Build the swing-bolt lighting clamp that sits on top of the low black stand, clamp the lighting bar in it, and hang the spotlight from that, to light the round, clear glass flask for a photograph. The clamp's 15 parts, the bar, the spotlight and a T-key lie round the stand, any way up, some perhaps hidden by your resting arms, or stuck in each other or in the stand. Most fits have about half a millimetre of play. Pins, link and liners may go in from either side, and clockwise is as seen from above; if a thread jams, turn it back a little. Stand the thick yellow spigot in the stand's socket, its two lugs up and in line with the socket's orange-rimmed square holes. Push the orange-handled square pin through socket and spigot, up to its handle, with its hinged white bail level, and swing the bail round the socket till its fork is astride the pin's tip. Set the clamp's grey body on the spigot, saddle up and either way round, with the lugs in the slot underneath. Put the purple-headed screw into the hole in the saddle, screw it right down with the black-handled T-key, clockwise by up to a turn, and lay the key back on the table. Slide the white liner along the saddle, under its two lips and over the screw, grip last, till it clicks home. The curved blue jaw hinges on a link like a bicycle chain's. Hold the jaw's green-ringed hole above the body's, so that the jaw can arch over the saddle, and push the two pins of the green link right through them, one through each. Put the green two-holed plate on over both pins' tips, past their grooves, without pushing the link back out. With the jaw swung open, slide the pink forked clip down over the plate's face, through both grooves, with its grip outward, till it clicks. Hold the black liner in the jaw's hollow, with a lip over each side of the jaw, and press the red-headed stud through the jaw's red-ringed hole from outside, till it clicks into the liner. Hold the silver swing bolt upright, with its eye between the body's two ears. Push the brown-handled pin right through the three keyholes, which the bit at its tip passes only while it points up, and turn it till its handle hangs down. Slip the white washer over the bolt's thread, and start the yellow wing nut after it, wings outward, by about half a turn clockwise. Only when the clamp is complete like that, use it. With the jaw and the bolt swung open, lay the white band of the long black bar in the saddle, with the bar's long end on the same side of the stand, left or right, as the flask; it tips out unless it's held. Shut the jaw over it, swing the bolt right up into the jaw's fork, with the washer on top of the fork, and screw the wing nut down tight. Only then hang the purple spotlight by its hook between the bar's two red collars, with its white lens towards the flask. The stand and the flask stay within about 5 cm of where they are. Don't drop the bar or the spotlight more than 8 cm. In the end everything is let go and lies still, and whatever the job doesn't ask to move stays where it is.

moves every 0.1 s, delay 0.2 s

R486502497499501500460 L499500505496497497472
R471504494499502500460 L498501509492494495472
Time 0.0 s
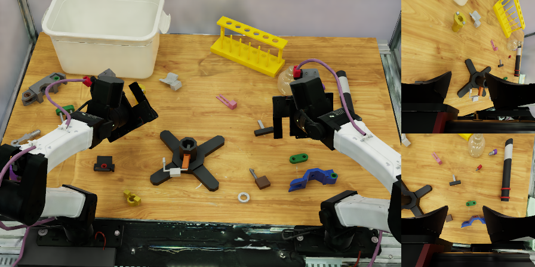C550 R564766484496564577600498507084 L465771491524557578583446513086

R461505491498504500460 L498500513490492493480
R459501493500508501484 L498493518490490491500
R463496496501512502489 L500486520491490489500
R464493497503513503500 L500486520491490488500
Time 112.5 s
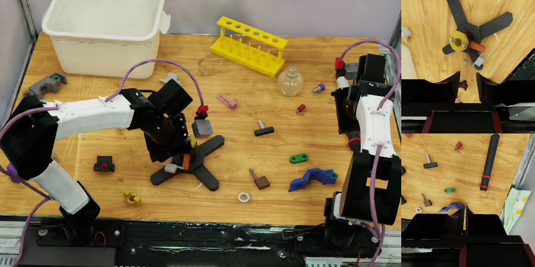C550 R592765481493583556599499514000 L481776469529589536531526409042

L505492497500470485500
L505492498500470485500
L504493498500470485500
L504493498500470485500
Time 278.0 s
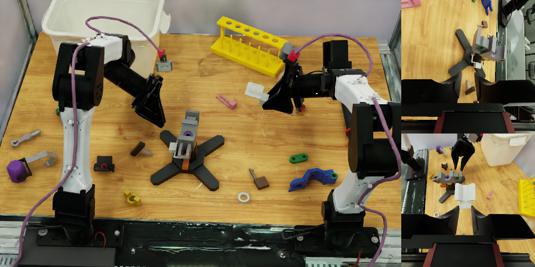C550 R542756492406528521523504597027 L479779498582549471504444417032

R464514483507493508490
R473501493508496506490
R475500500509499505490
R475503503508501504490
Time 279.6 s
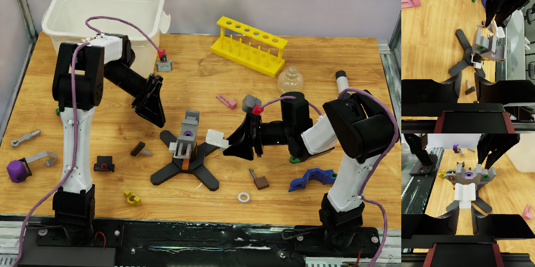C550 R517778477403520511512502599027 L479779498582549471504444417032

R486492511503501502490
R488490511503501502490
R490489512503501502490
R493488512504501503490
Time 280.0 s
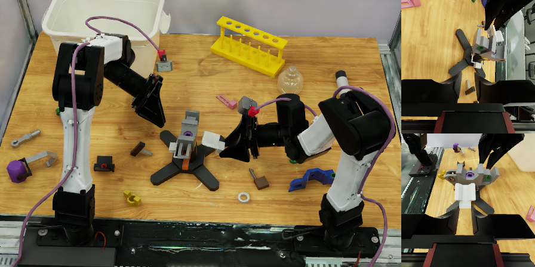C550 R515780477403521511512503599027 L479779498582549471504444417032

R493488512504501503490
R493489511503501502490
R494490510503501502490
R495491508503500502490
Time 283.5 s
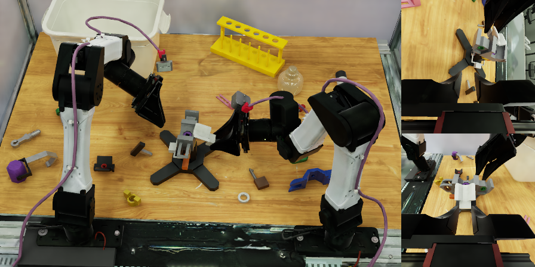C550 R510776480402514512512498599028 L479779498582550471504444417032

R502503498496501486490
R504505497496501485490
R508507496495501485490
R508506496496501486490
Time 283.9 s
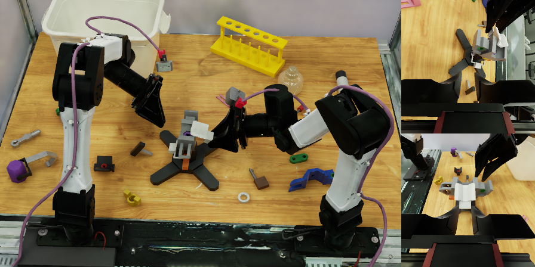C550 R508774481404524512512498599028 L479779498582550471504444417032

R508506496496501486490
R508506496497501487490
R508506496497501487490
R509505496497502487490
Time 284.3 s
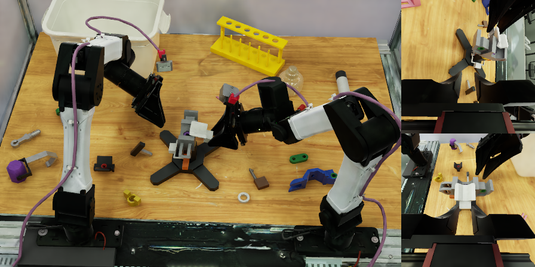C550 R508774481406533511511499599028 L479779498582550471504444417032

R509505496497502488490
R508505496497502488490
R508505496498501488490
R508505496498501490490
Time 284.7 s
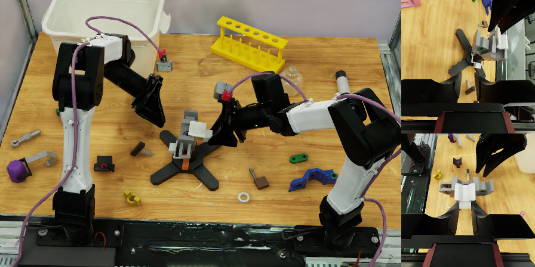C550 R508773481409540511512500599028 L479779498582550471504444417032

R509506496499501493490
R510507496499501495490
R510507496499501495490
R510507496499501495490
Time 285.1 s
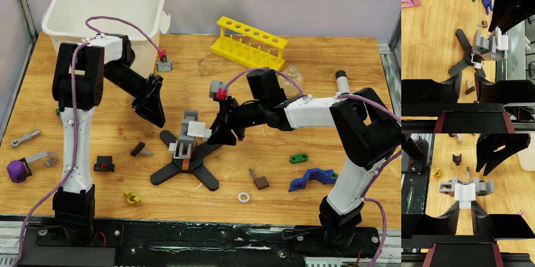C550 R508773481411544511512500599028 L479779498582550471504444417032

R509507496498501496490
R507507496498501497490
R505507495497500498490
R504507496497500498490
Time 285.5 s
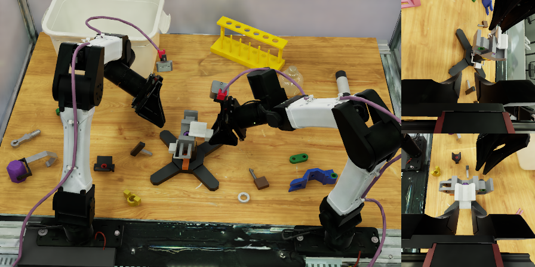C550 R509773481412546512512498599028 L479779498582550471504444417032

R503507496497500498490
R503507496497500498490
R503507496497500498490
R503507496497500498490
R503507496497500498490
R502506497
R502506497
R507506496
R512506496
R514508496498500503490
R514509496498500507490
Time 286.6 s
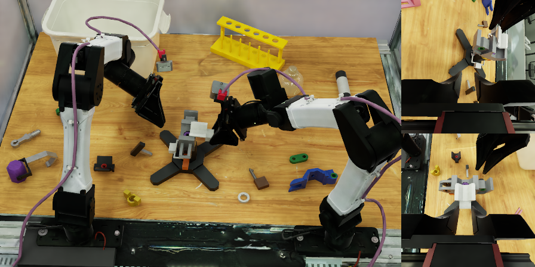C550 R510773481412546512512497599028 L479779498582550471504444417032

R511511497499500513490
R504508499501499519490
R491487508508497527490
R484471516515497532490
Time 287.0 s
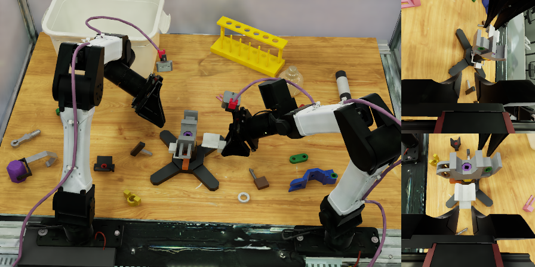C550 R519785475414549511517509598027 L479779498582550471504444417032

R481460519518496530490
R478456518519495526490
R475454517518494522490
R477457514517494519490
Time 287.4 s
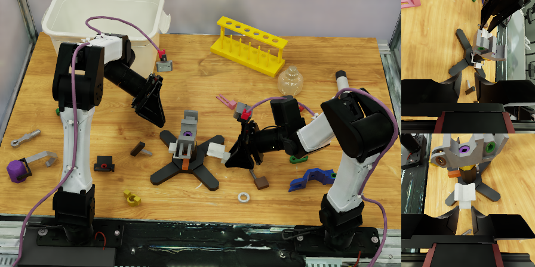C550 R519788477407534514519512597028 L479779498582550471504444417032

R481463510515494515490
R484466508514494513490
R486467506513494512490
R487469505512494511490
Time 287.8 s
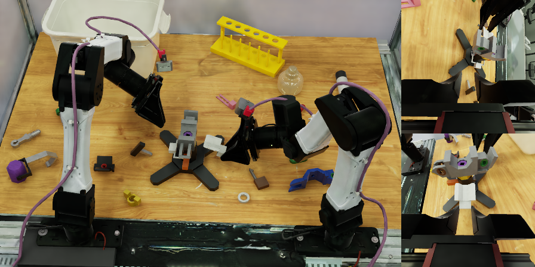C550 R517785479405528516519509598028 L479779498582550471504444417032

R487471504511494510490
R489473505511495509490
R490476506511496507490
R492480508510498506490
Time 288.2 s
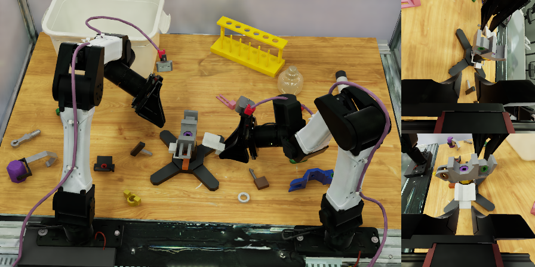C550 R515782478404524513515509598028 L479779498582550471504444417032

R494483509509499505490
R496486509508500504490
R498491507506501502490
R500495505503501501490
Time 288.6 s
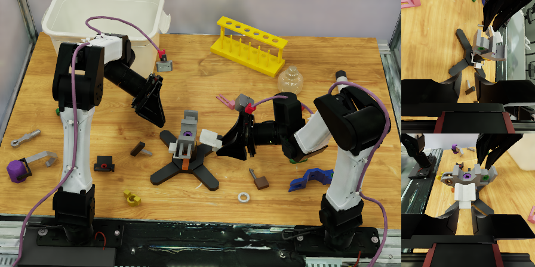C550 R514779479402519512513504599028 L479779498582550471504444417032

R501499503
R501500502
hold
R501501501
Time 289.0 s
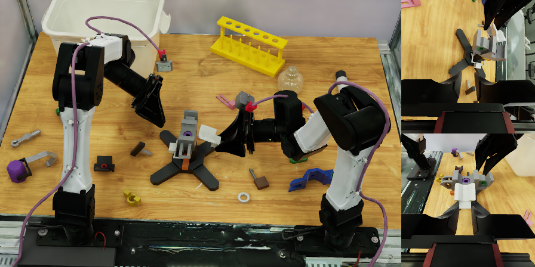C550 R513777480402517512513501599028 L479779498582550471504444417032

R501501501
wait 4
R499499501501501499490
R497498501501501498490
R496498501
R494497501
R495497500
R495497500
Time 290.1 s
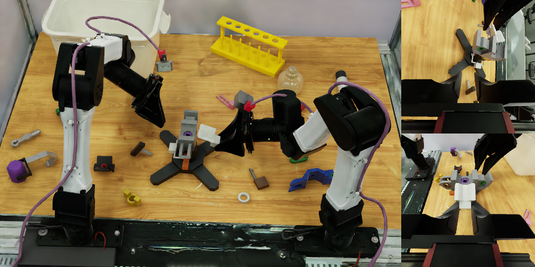C550 R512778480403519513514501599028 L479779498582550471504444417032

R496498500
R496498500
R497498500
R497499500
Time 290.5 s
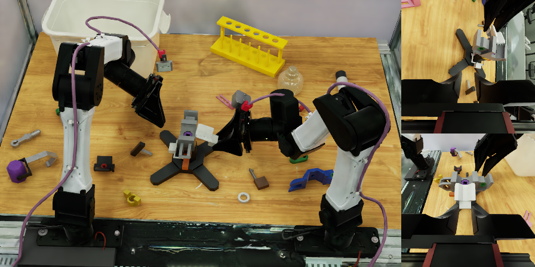C550 R511777480403519513514501599028 L479779498582550471504444417032

R497499500
R498499500
R498499500
hold
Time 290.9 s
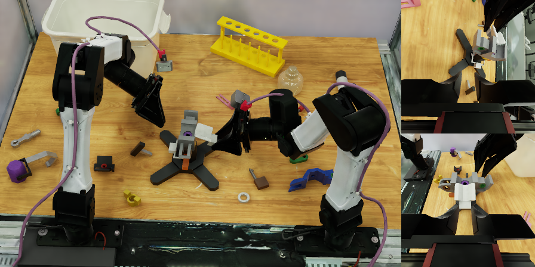C550 R511777481403519513514500599028 L479779498582550471504444417032

R499502499
R499504499
R499504499
R499505499
R499506499
R499507499
R499506499
R499505500
R500502499500500496490
